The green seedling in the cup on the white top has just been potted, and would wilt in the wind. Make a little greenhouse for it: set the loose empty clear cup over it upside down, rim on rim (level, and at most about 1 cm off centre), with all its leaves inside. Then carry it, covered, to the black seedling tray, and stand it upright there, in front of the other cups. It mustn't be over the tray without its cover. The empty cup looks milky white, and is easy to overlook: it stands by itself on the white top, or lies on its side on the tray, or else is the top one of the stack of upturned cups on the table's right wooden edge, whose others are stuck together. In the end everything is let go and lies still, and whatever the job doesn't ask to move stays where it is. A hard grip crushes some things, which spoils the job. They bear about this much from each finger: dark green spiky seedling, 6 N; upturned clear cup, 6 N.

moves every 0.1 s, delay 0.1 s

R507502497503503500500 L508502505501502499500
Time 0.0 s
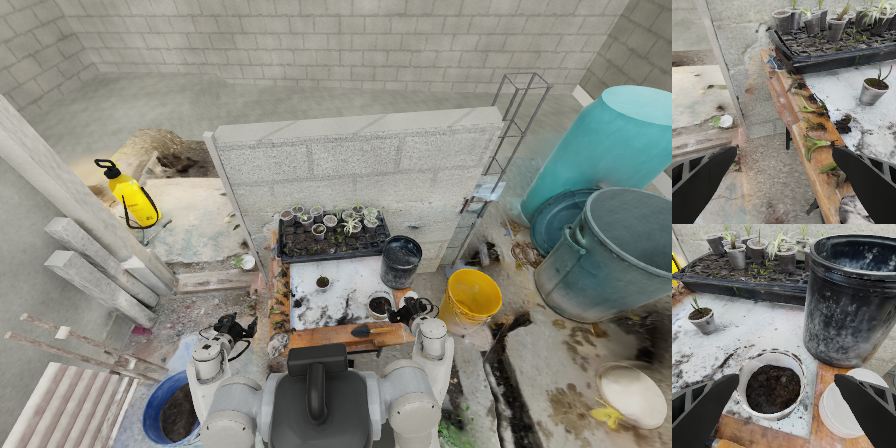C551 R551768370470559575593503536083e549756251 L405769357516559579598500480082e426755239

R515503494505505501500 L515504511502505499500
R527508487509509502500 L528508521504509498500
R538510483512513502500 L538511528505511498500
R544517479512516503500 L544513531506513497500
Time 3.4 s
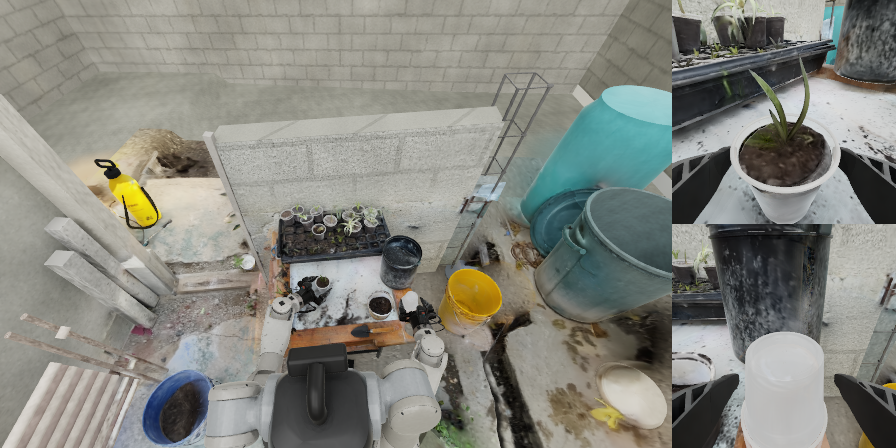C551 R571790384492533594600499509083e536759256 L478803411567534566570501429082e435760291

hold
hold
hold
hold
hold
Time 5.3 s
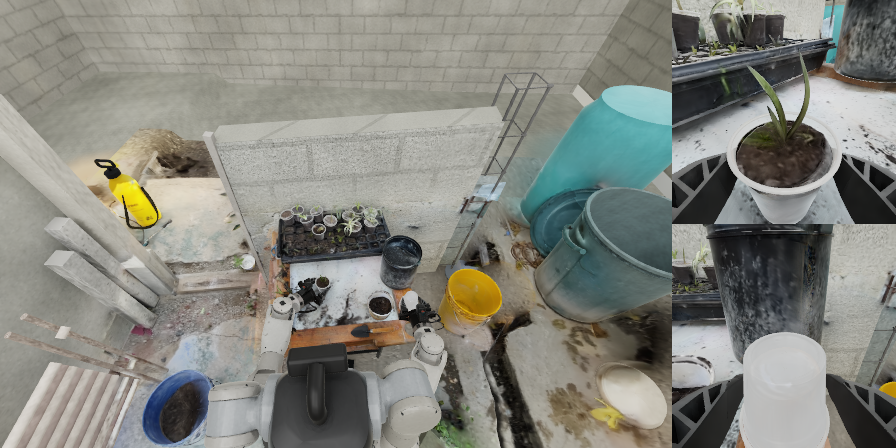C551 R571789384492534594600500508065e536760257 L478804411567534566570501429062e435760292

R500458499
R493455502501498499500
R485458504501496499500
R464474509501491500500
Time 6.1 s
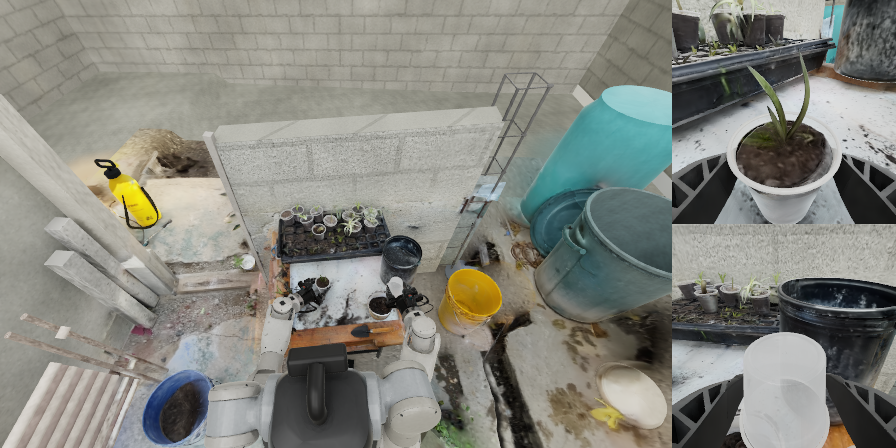C551 R550769390476535591597500526065e538760260 L478804411567534566570500429062e435760292

R441499514500487500500
R441499514500488501500
R443500513500488501500
R444501513500489501500
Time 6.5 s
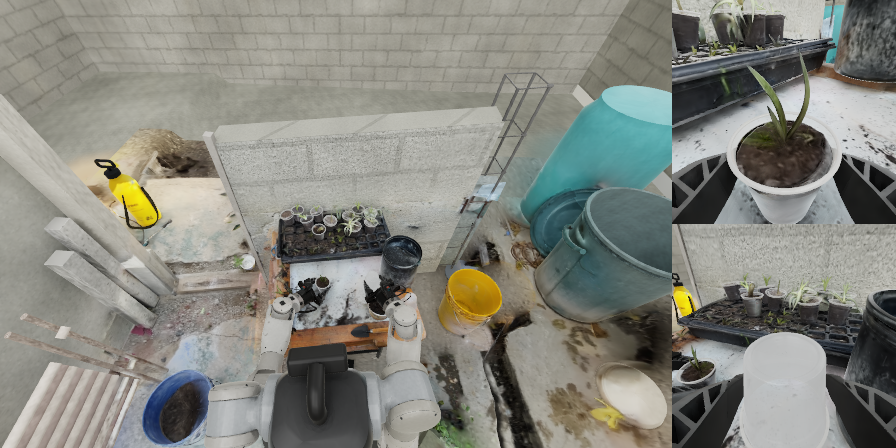C551 R526769397460534585591500542065e539762267 L478804411567534566570500429062e435760292

R445501513501489500500
R445501512500489500500
R445500513500490501500
R445500513501490501500
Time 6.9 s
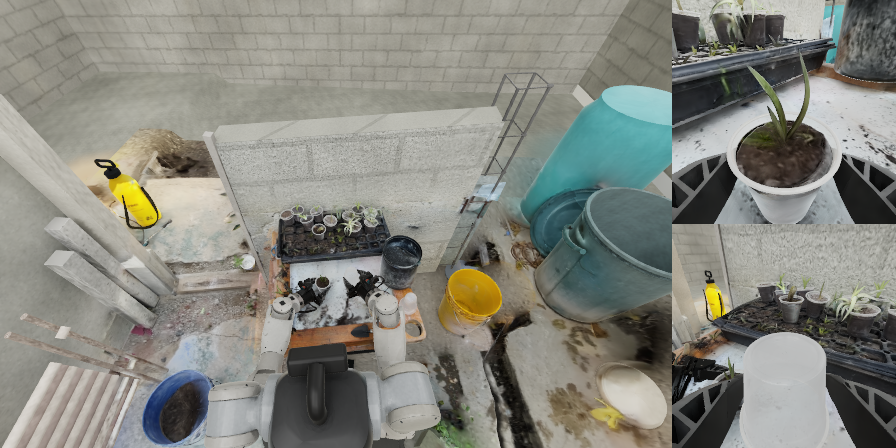C551 R505770403448535578583500556065e537763276 L478804411567534566570501429062e435760292

R444501512501490501500
R445500513501490501500
R446500513501490501500
R461508509501493500500
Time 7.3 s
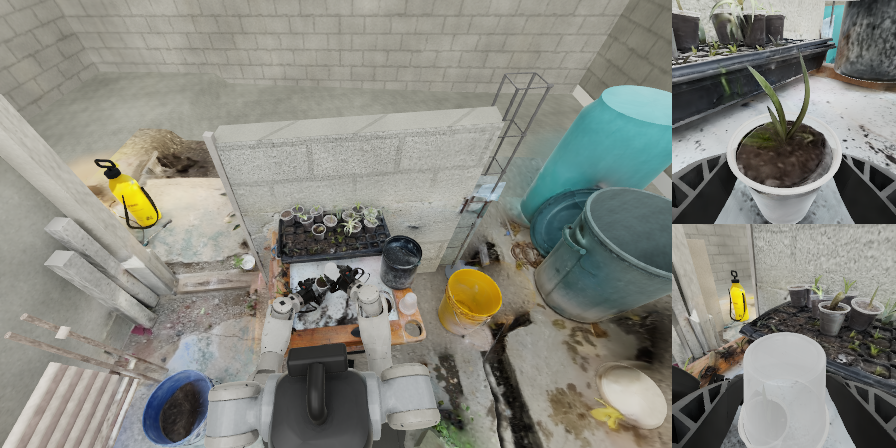C551 R483772409438535570575500566065e533762286 L478804411567534566570501429062e435760292

R475516505501495500500
R489523502
R495524501
R497521499
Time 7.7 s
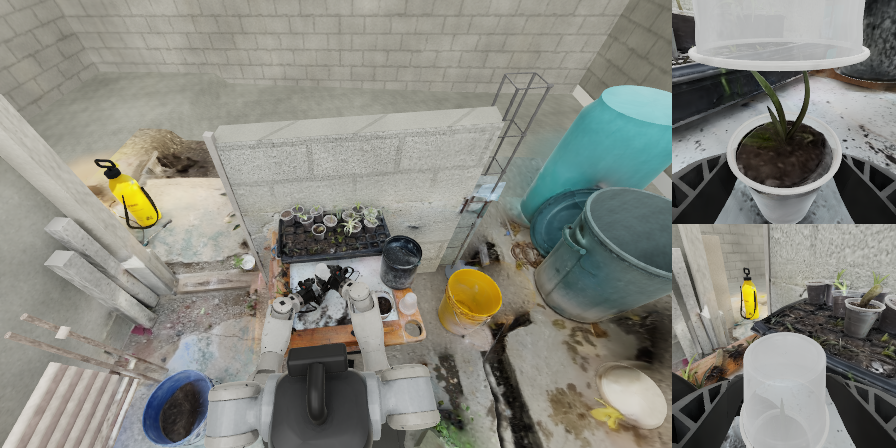C551 R475779411434535566571499571065e531761291 L478804411567534566570501429062e435760292

R498518499
R498509499
R499502499
R498497500
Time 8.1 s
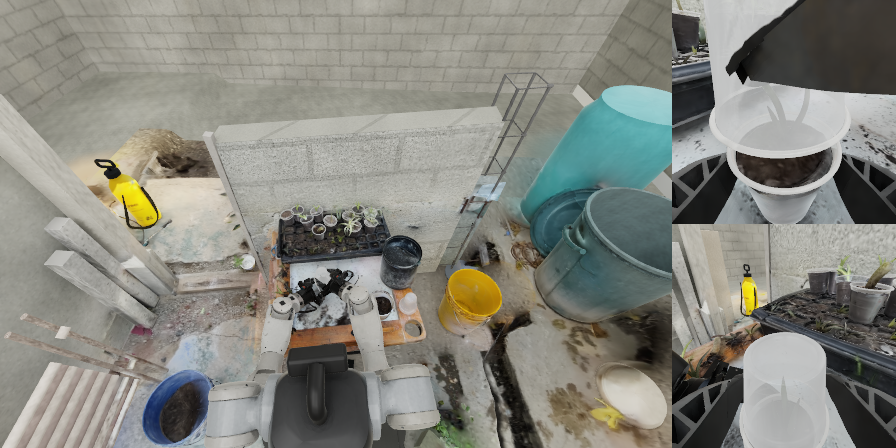C551 R475785411434535566571500571065e531761291 L478804411567534566570501429062e435760292

R498497500
R498497500
R498497500
hold
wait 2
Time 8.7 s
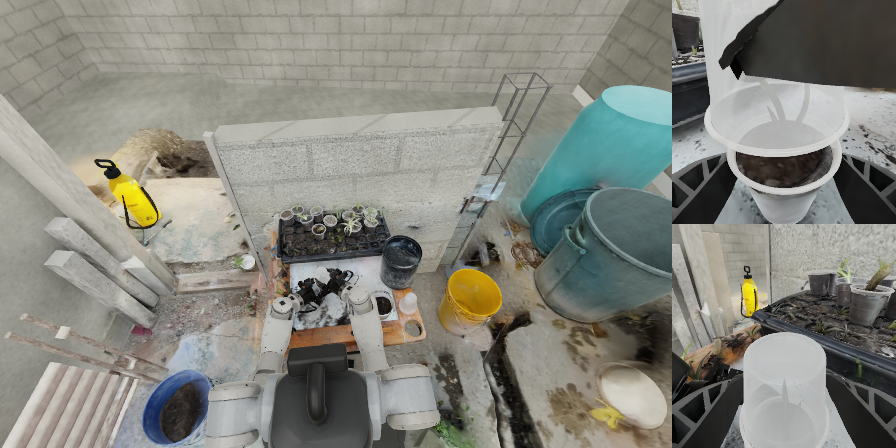C551 R474785411434534566571500571065e530761291 L478804411567534566570501429062e435760292

R500505499
R501510498
R501513497
R501512498
R501510499
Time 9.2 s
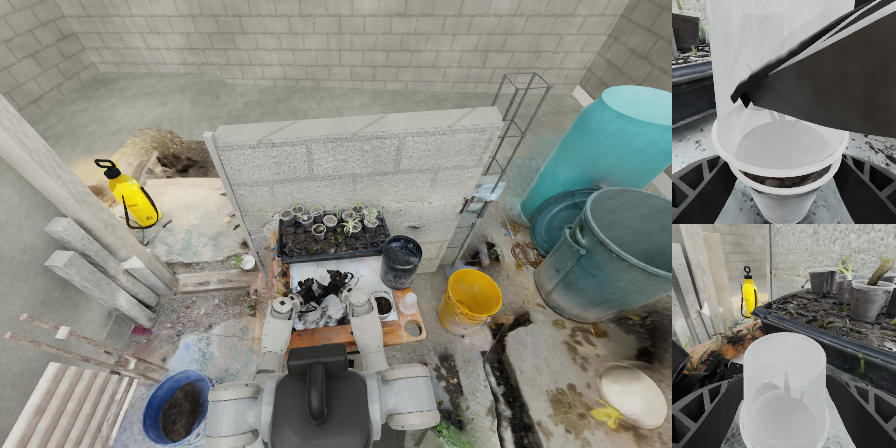C551 R474788410433534567571500571065e530761290 L478804411567534566570501429062e435760292

R501509500
R501505500
R501502500
hold
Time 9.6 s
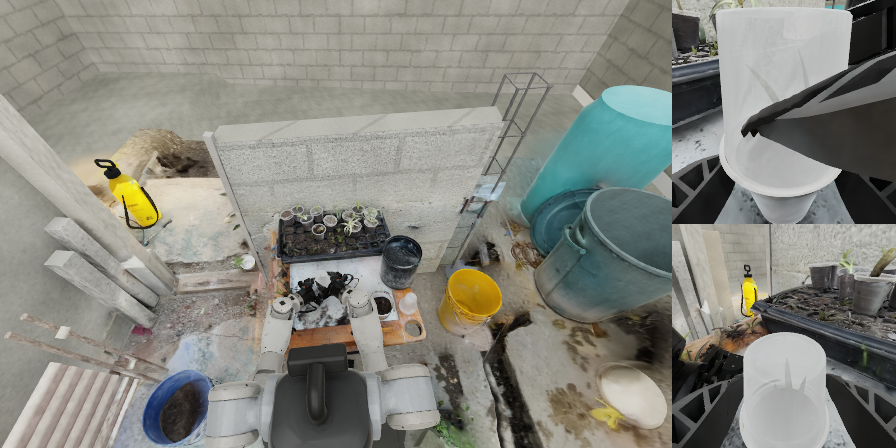C551 R475790410433534566571500571065e530761290 L478804411567534566570501429062e435760292

hold
R501501500500500499518
R500501500500500499518
R500500500500500500511
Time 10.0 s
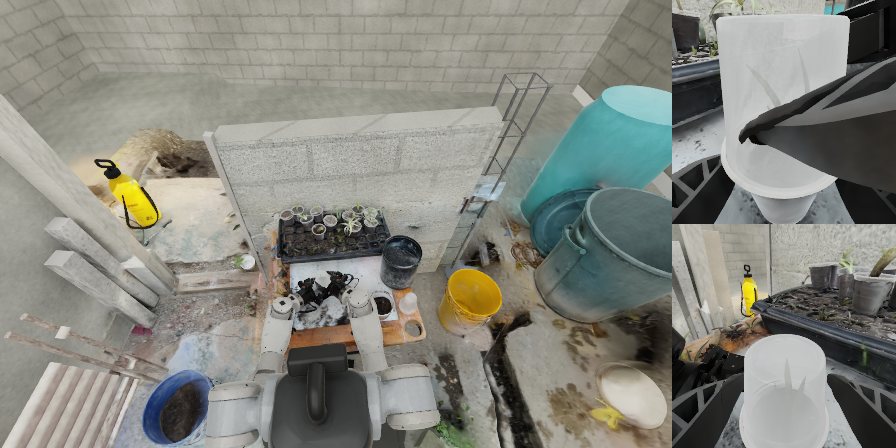C551 R475790410434534566571500571076e530761290 L478804411567534566570501429062e435760292

hold
hold
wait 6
R507497494
R513494488
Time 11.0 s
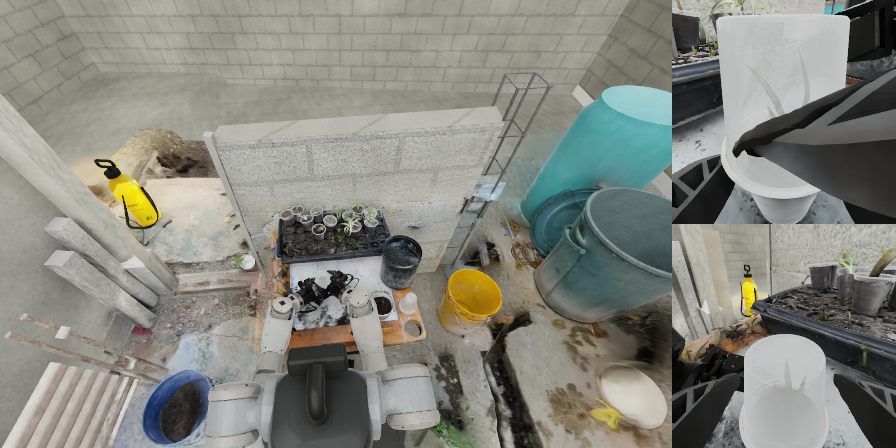C551 R475790410433534566570500571082e531762289 L478804411567534566570501429062e435760292

R523491479499501499500
R529486472499502499500
R531482469499506500500 L500493502500499500500
R529481467499508500500 L499486503500498500500
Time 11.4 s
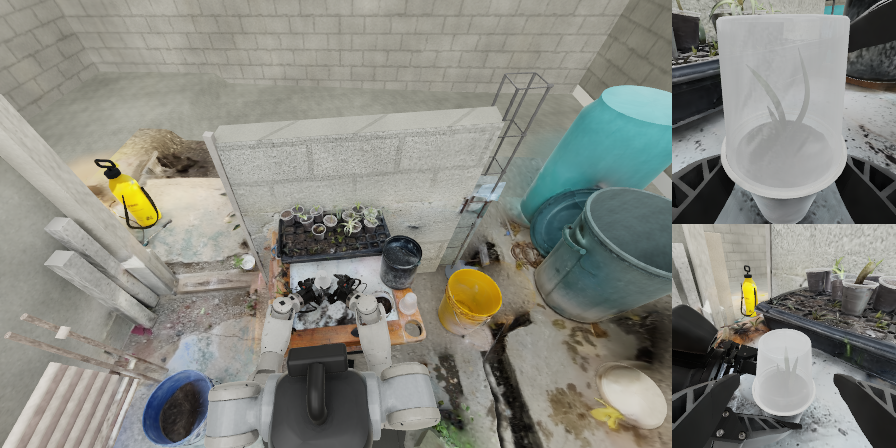C551 R484784401435534568572499570082e535763280 L478803411566535566571500429062e436760292

R520485474500507500500 L497475505500497500500
R514490482500505500500 L495469507500496500500
R507496490 L494460511501495500500
R503499497 L494457513501494500500
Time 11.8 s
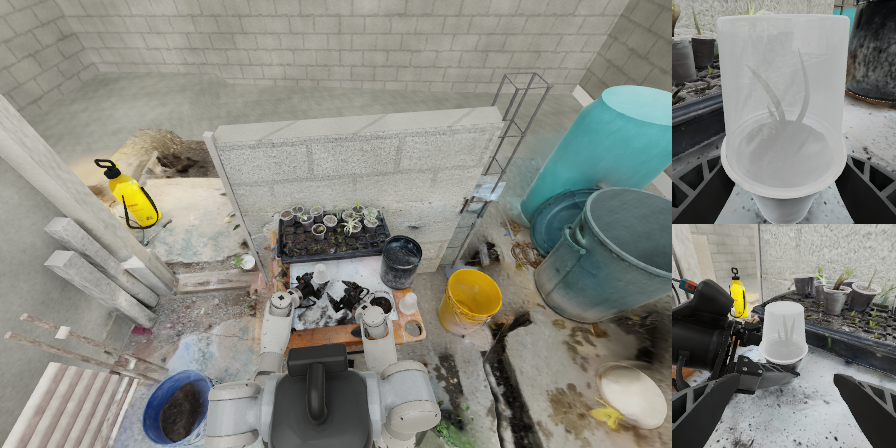C551 R491779391440534573577499564082e535762267 L476792414563535569574500432062e436760291

L490460520501491500500
L485464527501489500500
L480474534501487500500
L477484540501485500500
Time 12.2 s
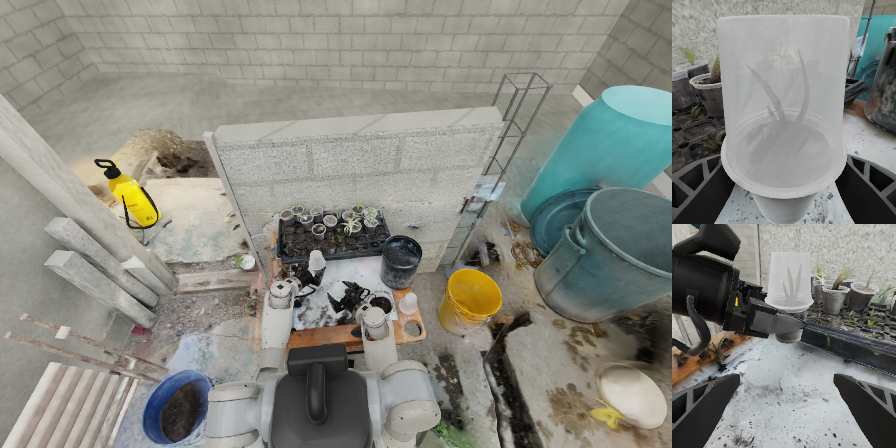C551 R491778391441534573577499564082e535762266 L472777424553534577582500443062e439758295

L476495542499485500500
L476499543499485500500
L476501543499485500500
L478502541499486499500
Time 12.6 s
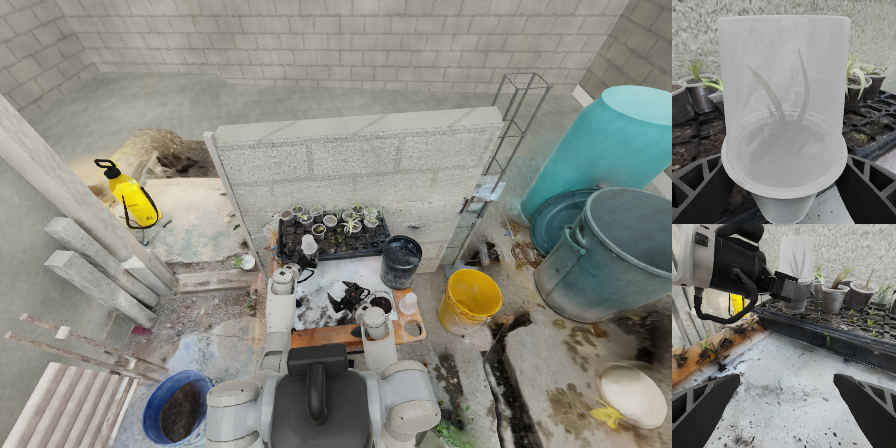C551 R491779391441535573577499563082e535762266 L461774442534534588593500464062e444752306

L481504534500488499500
L485506528499490500500
L493514516499494500500
L498518507
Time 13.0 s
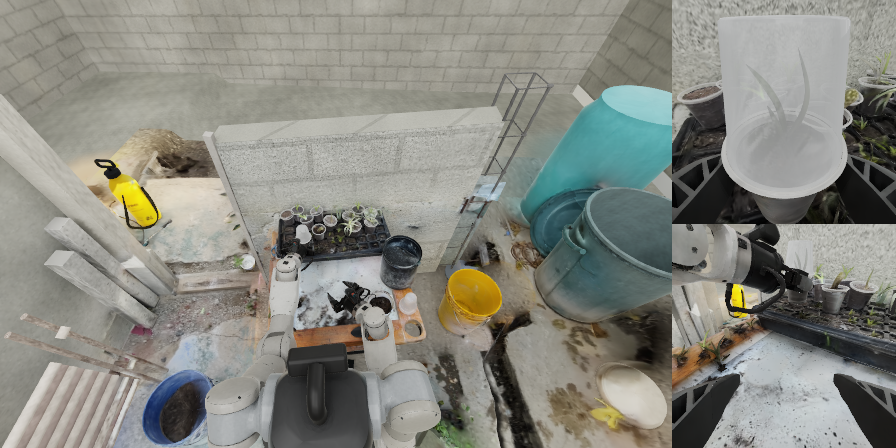C551 R491779391441535573577499563082e535762266 L454774456519534592598500480062e445744317

L500523500
L499518500
L499512500
L499509500
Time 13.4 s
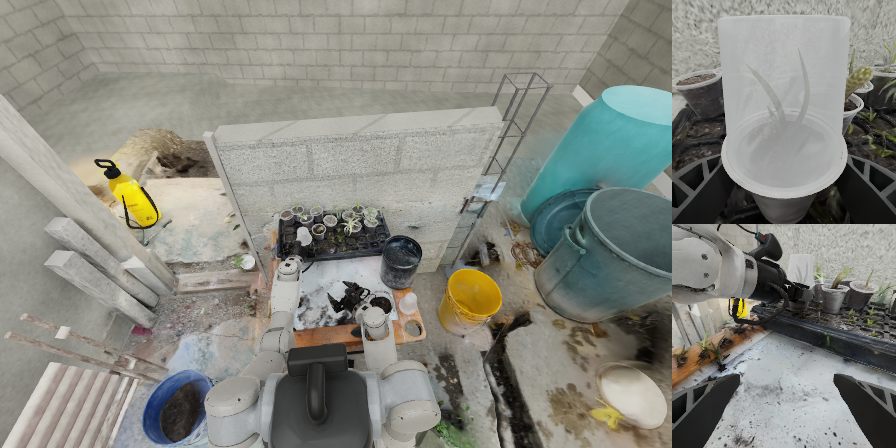C551 R491779391441535573578499563082e535762266 L454781457519534592598499480062e445742320

L498504500
hold
hold
hold
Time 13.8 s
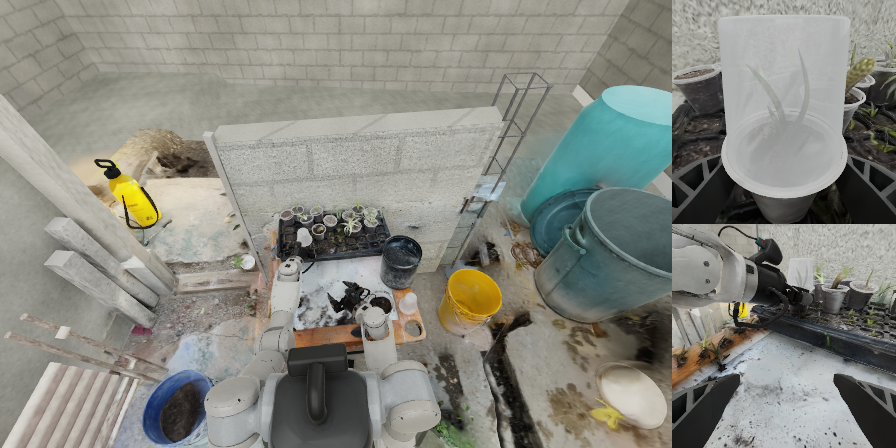C551 R491779391441535573578499563082e535762266 L454783457519534592598499480062e444741320

hold
L499502500
L499503500
L500503500
L500502499
L500502499
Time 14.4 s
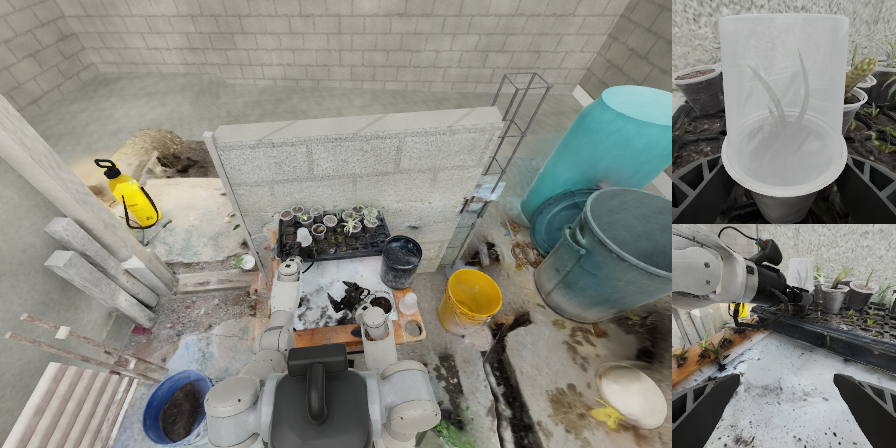C551 R491779391441535573578499563082e535762266 L454783457519534592598499480062e444741321

hold
L500502499
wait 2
L500501500499499500520
L500501500499499500520
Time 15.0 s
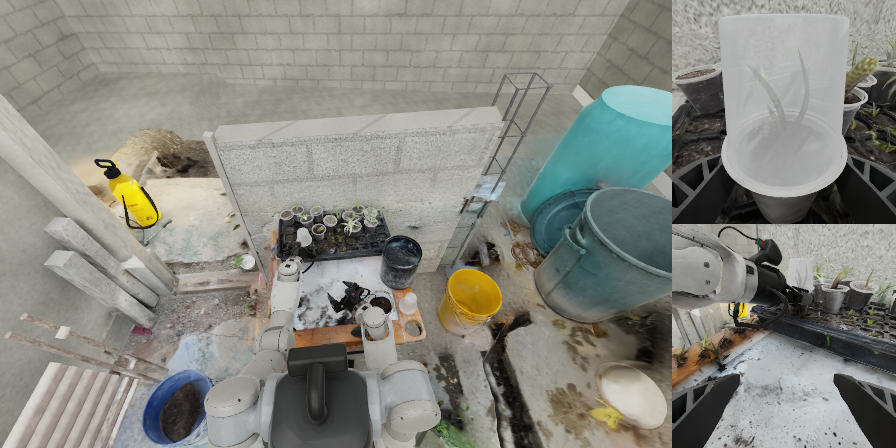C551 R491779391441535573578499563082e535762266 L454783457518534592598499481066e444741321

L502500500500500500511
hold
hold
hold
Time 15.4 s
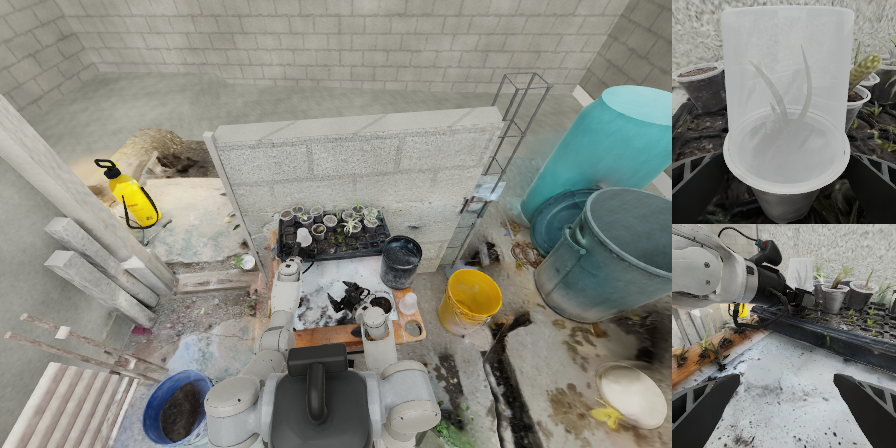C551 R491779391441535573578499563082e535762266 L454783457518534592598499481081e444741320

L499497493
L498494486
L497488476
L496483470
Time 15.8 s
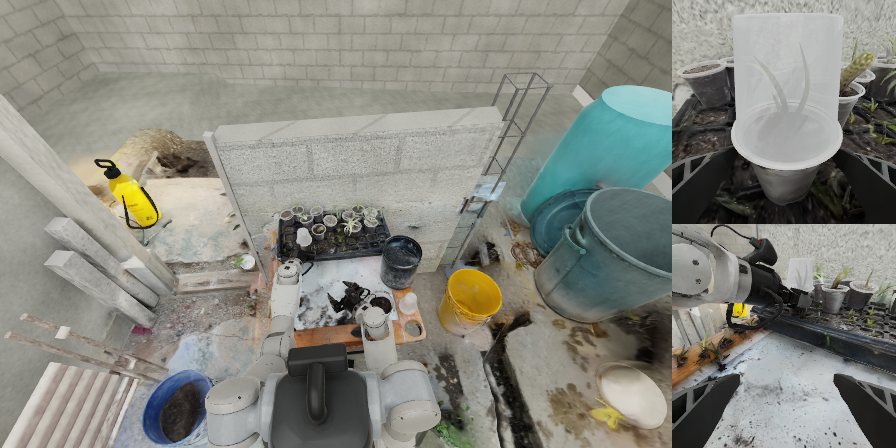C551 R491779391441535573578499563082e535762266 L453782452518535592598499482081e445746315

L494481467
L494480467
L496484475
L498488483
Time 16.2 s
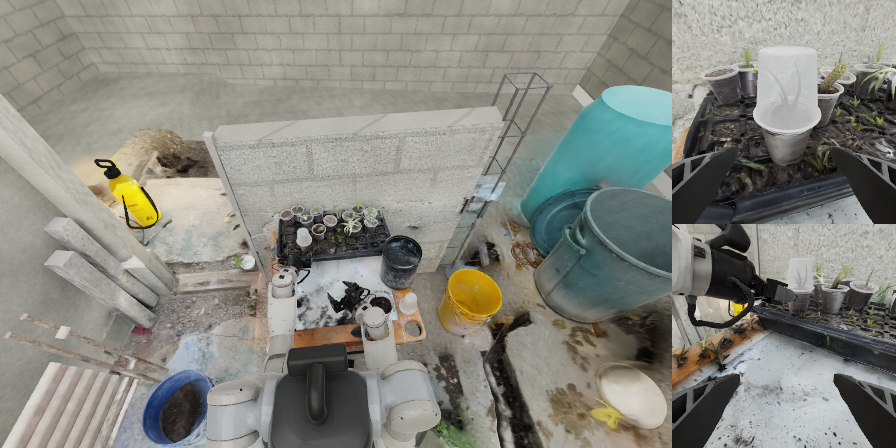C551 R491779391441535573578499563082e535762266 L450777439518535592598499482081e447755302

L500493492e494505491
L501497498e494502497
hold
hold
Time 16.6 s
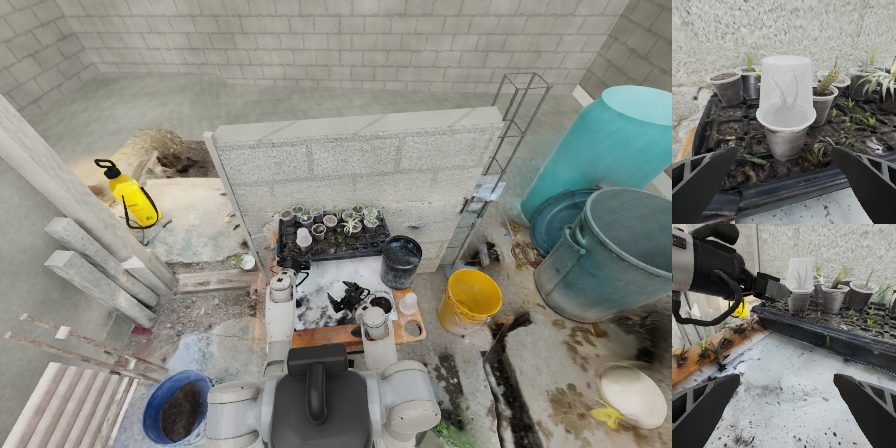C551 R491779391441535573578499563082e535762266 L450775436518535592598499481081e446756298

hold
hold
hold
hold
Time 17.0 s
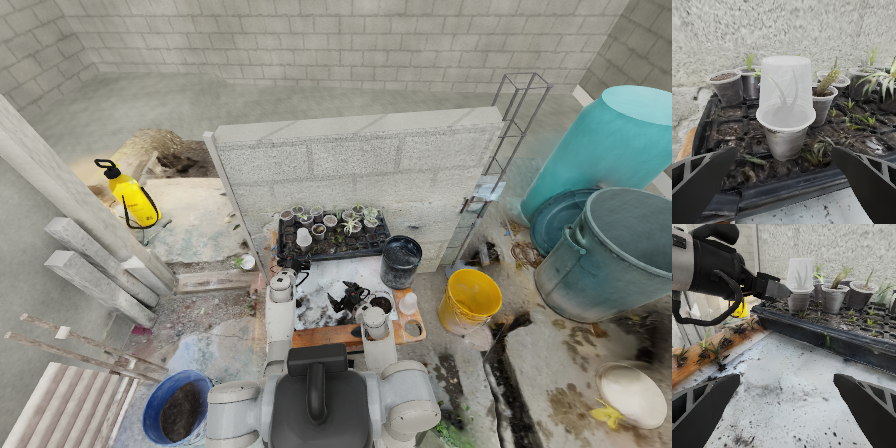C551 R491779391441535573578499563082e535762266 L450775436518535592598499481081e446756298

hold
hold
hold
hold
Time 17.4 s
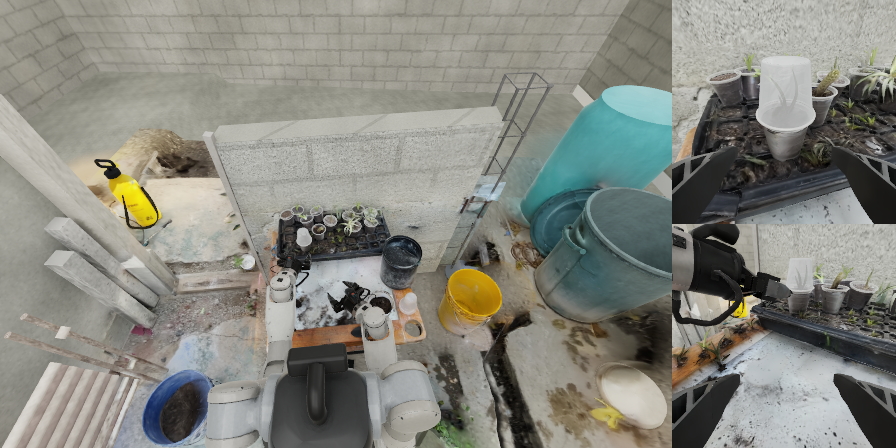C551 R491779391441535573578499563082e535762266 L450775436518535592598499481081e446756298

hold
hold
hold
hold
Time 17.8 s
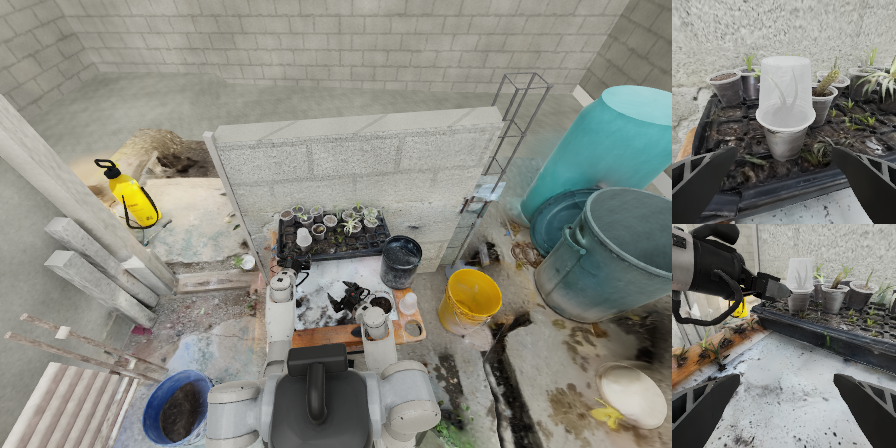C551 R491779391441535573578499563082e535762266 L450775436518535592598499481081e446756298

done
